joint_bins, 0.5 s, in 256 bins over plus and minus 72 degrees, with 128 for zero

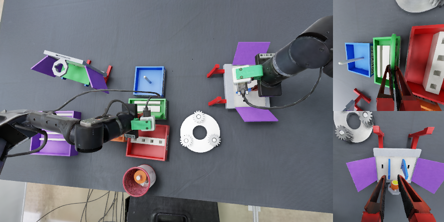R joints 31 123 -82 2 -74 -52, 447 -359 123, -2 21 -98, 100 3 -1, 22. L joints -13 161 -59 50 83 -7, 366 -5 62, 31 -28 -91, -94 3 -33, 6. Camera 297 -210 676, 13 19 -97, 1 -98 -19

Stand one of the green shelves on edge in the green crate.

128 128 128 128 128 128 65 120 130 110 97 115 138 0
